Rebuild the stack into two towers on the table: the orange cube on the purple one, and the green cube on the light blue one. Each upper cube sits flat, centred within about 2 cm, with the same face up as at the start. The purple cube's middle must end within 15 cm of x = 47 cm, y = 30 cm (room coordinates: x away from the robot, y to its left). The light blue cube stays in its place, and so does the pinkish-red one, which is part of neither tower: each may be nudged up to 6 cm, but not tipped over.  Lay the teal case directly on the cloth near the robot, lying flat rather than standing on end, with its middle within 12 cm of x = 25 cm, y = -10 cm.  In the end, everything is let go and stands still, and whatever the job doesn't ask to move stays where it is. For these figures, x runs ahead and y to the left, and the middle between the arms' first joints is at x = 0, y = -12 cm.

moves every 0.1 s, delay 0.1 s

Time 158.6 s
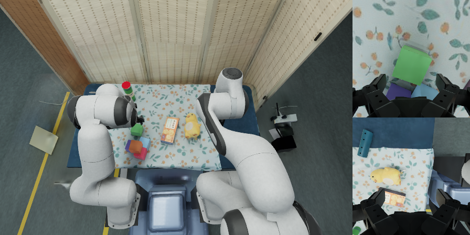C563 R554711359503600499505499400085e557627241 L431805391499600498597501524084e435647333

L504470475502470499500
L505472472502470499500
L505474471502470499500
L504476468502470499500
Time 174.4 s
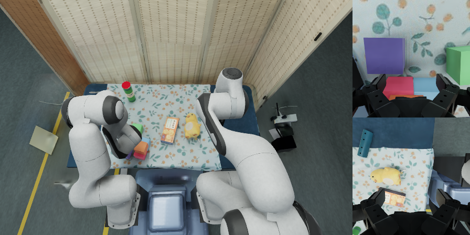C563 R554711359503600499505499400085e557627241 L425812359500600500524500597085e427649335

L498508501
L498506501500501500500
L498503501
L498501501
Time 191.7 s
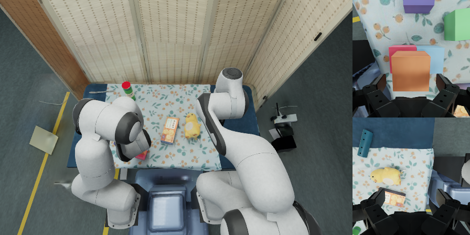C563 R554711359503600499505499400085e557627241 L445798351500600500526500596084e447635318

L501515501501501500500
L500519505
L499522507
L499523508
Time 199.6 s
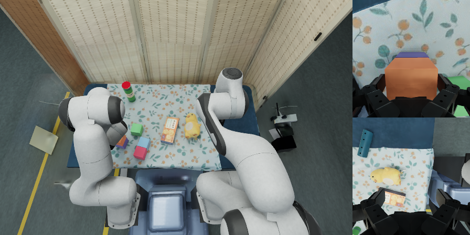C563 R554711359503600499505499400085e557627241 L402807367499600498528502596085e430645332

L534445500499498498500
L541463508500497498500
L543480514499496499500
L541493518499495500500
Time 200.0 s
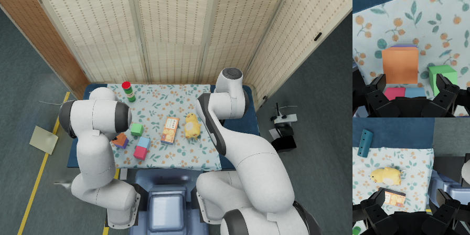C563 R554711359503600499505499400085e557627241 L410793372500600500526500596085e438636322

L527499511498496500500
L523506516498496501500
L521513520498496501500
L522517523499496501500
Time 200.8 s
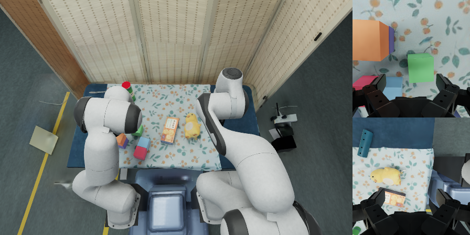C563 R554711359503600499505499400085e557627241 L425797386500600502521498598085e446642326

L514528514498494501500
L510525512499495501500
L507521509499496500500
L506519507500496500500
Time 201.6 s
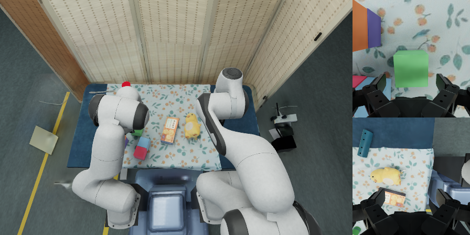C563 R554711359503600499505499400085e557627241 L431811391500600501518499598085e450653336

L501509502
L501509502
L501508501
L500506501
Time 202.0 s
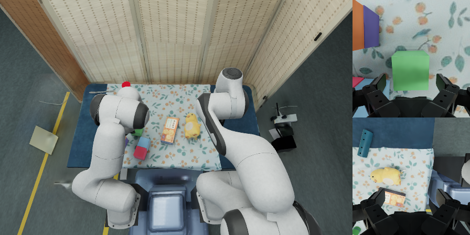C563 R554711359503600499505499400085e557627241 L431814392500600501517499599085e450656337

L500503500
hold
L501500500499499500500
hold
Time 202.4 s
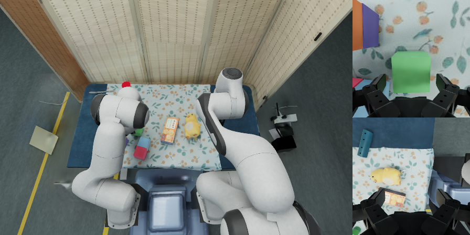C563 R554711359503600499505499400085e557627241 L431815391500600501516500599085e450657338

hold
hold
hold
hold
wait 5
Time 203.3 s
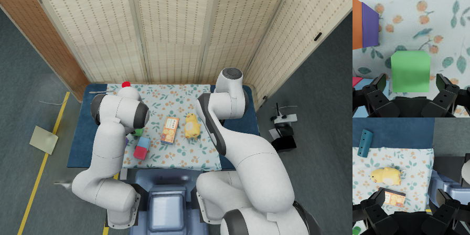C563 R554711359503600499505499400085e557627241 L431815392500600500515500599085e450657338

hold
hold
hold
hold
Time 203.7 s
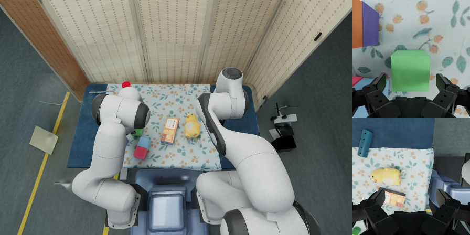C563 R554711359503600499505499400085e557627241 L431815392500600500515500599085e450657338

hold
L499505500
L500511500
L500516501501501500500
L500519503
L501521505
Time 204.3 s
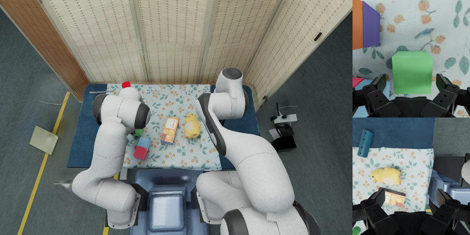C563 R554711359503600499505499400085e557627241 L431817391499600499516501599085e450659339

L500522507
L499521507503500499500
L499519507503500499500
L499517506503500499500
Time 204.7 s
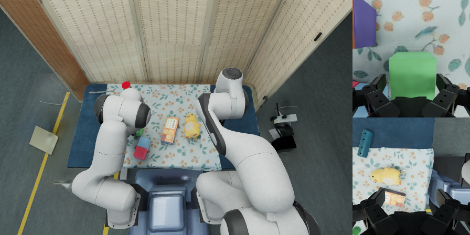C563 R554711359503600499505499400085e557627241 L431823391499600499516502599085e450663342

L500515506503500499500
L500512506503501499500
L500510506503501499500
L500507506503501498500
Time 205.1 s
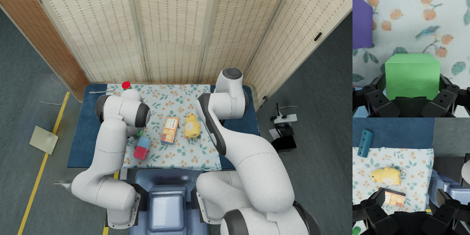C563 R554711359503600499505499400085e557627241 L431827391499600499515502599085e449667344

L500504506503501498500
L500502505503501498460
L500500505502501499460
L500500504502501499460
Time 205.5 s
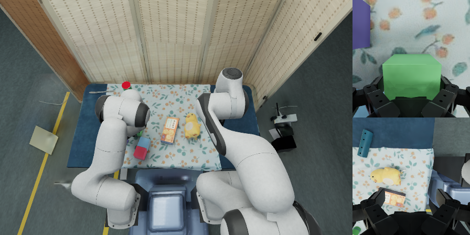C563 R554711359503600499505499400085e557627241 L431828391499600499515501599075e448668344

L500499503502501499460
L500498502501501499460
L500498500501500499460
L500496500500500499460
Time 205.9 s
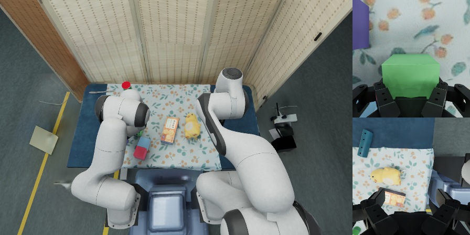C563 R554711359503600499505499400085e557627241 L431828391499600499516501599061e448668344

L500494500
L500490499
L500486498
L501473495499500499490
L502461492497500499490
L511442489497502499490
L521427486497504499490
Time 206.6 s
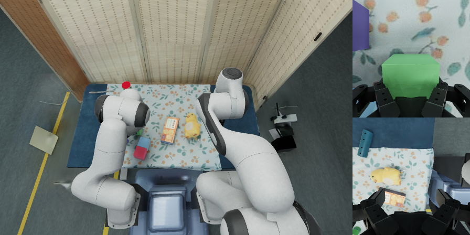C563 R554711359503600499505499400085e557627241 L430824393499600499516501599061e449664342

L531422481499505499490
L537422475502505499490
L534438462502505499490
L528453450502504499490
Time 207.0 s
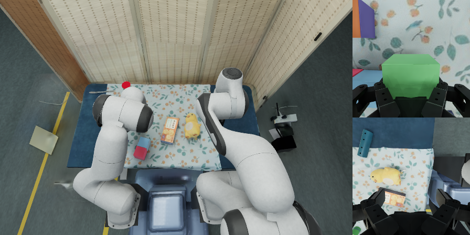C563 R554711359503600499505499400085e557627241 L439805393500600501522499598061e454651332

L515470454501503500490
L508483453
L506492454501502501490
L506500455
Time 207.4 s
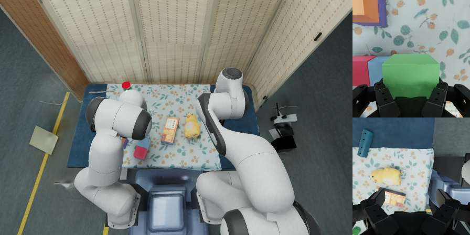C563 R554711359503600499505499400085e557627241 L445797383501600503526497597061e455641323

L506504457
L504507463499500499490
L500508469
L498509476
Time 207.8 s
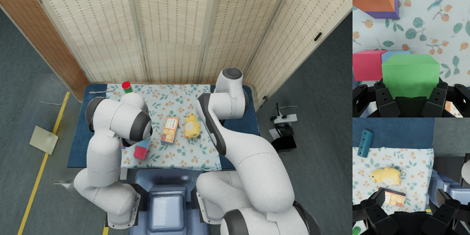C563 R554711359503600499505499400085e557627241 L448800372500600503526498597061e454641322

L497511480
L496514484499500500490
L496515488
L496513491
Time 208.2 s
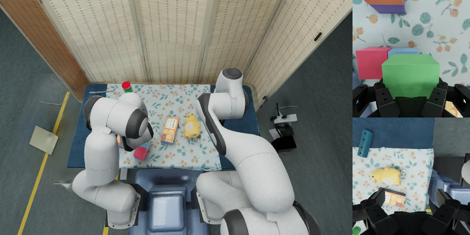C563 R554711359503600499505499400085e557627241 L448803367501600502526498597061e451642325

L497512494
L499511497
L499511499
L498511499500500501490
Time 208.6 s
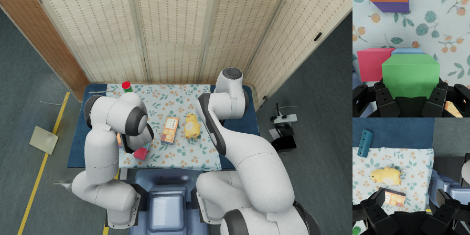C563 R554711359503600499505499400085e557627241 L448807365501600501526499597061e450644328

L498509499
L498506498499500501490
L498504498
L498502497e501501501
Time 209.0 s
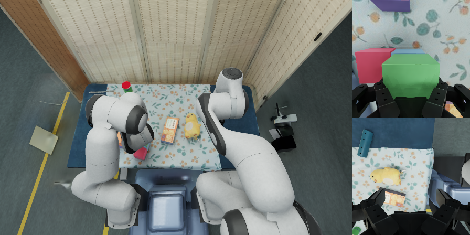C563 R554711359503600499505499400085e557627241 L447809365500600501526499597061e450646330

L498501497
L498501498
L498501498
L498501498
L498501498
L498501498
L498500498
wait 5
L500501499
L500503499
L500503499500501500524
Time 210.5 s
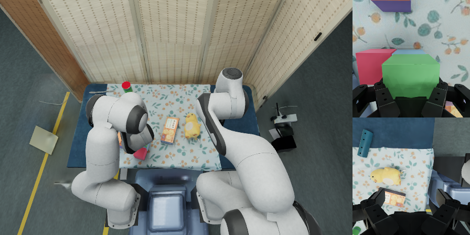C563 R554711359503600499505499400085e557627241 L447809365500600500525500597061e450647330

L501503499500501500524
L501502499500501500524
L502501500500500499518
L502501500
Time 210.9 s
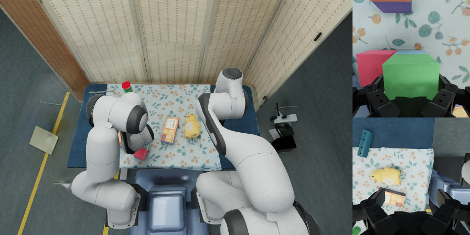C563 R554711359503600499505499400085e557627241 L446810365499600500526500597083e450647330

L503500500
L502486498499500499500
L500472496498500500500
L494454492496500500500
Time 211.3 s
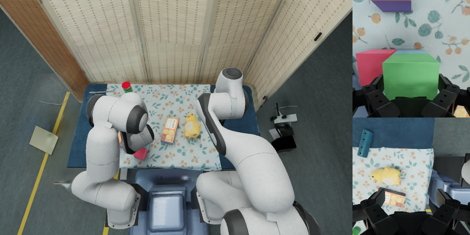C563 R554711359503600499505499400085e557627241 L446810365499600500526500597085e451646329

L492437488494500500500
L482428486494499499500
L473425483494498497500
L463428484496498496500
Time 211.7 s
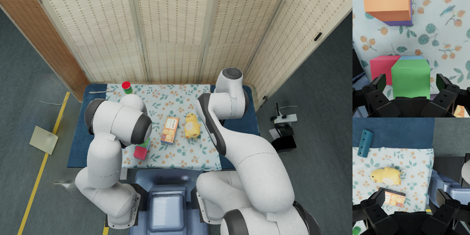C563 R554711359503600499505499400085e557627241 L440796366496600497528504596085e454637317

L457432487497497495500
L461436497501497495500
L469440506505497495500
L488458503504497495500
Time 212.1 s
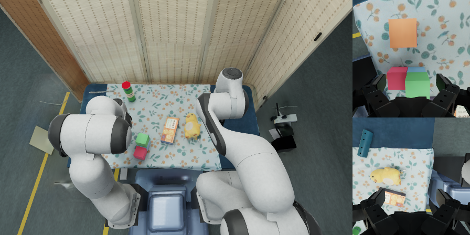C563 R554711359503600499505499400085e557627241 L424777368496600497528504596085e440625301

L502476497502498495500
L510491490499498497500
L509500488
L506503488497499500500
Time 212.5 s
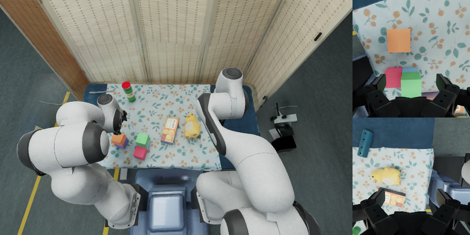C563 R554711359503600499505499400085e557627241 L421768371500600502527498596085e429621292

L505502489
L504501492
L502499495
L501498498
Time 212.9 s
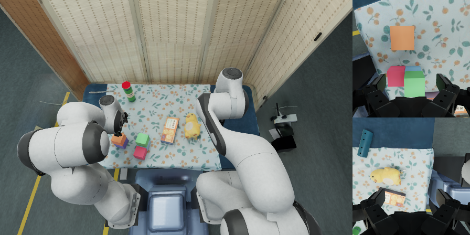C563 R554711359503600499505499400085e557627241 L422769368499600500527500596085e429621292

L501497499
L501497500
L501498500
hold
